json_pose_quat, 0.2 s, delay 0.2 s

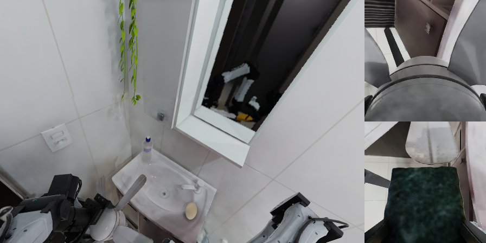R 55 -49 251, 42 35 -84, 60 -80 -3, 57. L 265 104 148, 3 -50 -86, 67 -63 40, 93. Camera 48 23 763, 67 -42 -61, -39 -90 19
{"right": {"position": [0.055, -0.049, 0.251], "rotation": [0.105, -0.910, -0.300, -0.267], "gripper": 0.057}, "left": {"position": [0.265, 0.104, 0.148], "rotation": [0.250, 0.900, 0.348, -0.078], "gripper": 0.093}}

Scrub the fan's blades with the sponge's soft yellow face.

{"right": {"position": [0.069, -0.073, 0.285], "rotation": [0.128, -0.889, -0.389, -0.208], "gripper": 0.042}, "left": {"rotation": [0.260, 0.963, 0.078, -0.001], "gripper": 0.074}}
